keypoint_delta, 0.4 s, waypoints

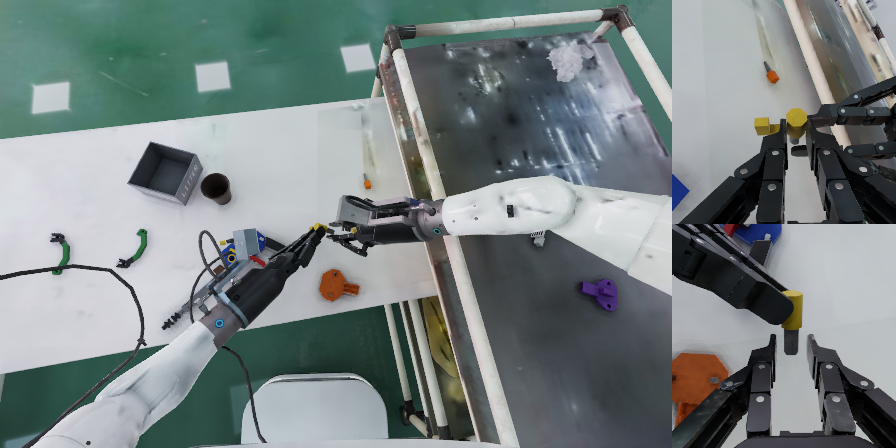R 32 704 219, -61 78 15, 16 -7 99, 24. L -3 688 210, 60 34 72, 63 -76 -17, 15. Camera 809, 5 95 32, 100 -5 0

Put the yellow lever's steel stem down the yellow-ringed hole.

R496503499502498525494501477 L500500500490512503510488497
